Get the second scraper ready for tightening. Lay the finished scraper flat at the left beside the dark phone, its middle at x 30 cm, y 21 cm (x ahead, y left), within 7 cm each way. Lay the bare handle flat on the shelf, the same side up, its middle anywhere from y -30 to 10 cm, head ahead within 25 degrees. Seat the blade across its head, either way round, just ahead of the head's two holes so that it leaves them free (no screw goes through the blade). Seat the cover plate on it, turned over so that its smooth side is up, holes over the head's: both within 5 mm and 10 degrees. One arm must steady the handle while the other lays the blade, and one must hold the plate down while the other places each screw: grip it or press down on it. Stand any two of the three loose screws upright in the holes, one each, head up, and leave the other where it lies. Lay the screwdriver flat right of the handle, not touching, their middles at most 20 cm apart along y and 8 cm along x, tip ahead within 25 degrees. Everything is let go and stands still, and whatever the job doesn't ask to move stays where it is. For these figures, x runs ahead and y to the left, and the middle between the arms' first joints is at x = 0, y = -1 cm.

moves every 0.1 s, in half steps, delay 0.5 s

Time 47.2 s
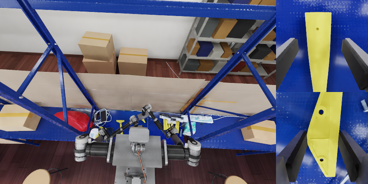C557 R522858375501600498592499540029e582813318 L500855334501600495401500486042e424820312

hold
L502478500e508496506
L502438502500498498500e523488517
L502434504e523486519
L502468504e513492511
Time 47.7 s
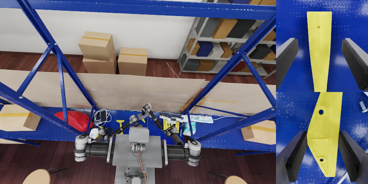C557 R521858375501600498592500540029e582812319 L500854334501600495401500485042e425819313

L500494502
hold
hold
hold
L506498498498496496500e502502496
L521494489489486487500e499506484
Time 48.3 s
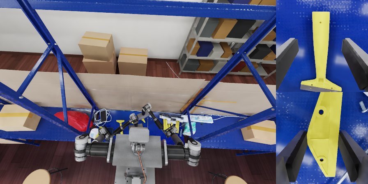C557 R521858375501600499592500540029e582812319 L500844335502600495401501485042e428818314

L539484478479472473500e496512468
L551470473468458460500e491518450
L555454481458446452500e487522437
L550436497449436449500e488522429
L535422518443428447500e484520419
L512412541439424447500e482518417
L483410567437424449500e482512417
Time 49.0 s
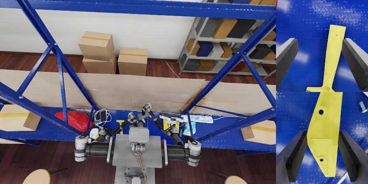C557 R521858375501600499592500540029e582812319 L511838331531593480412520457042e427820306

L454418582437426451500e482508417
L430430588442432455500e480506421
L414446584450440461500e480502431
L412460573458450468500e483500443
L425474552469466478500e488498461
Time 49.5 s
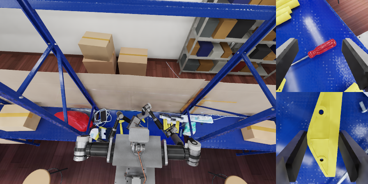C557 R521858375501600499592500540029e582812319 L516817340581554478467513407042e423824289

L455488528483480487500e493498476
L483498511494492494500e497500488
hold
hold
hold
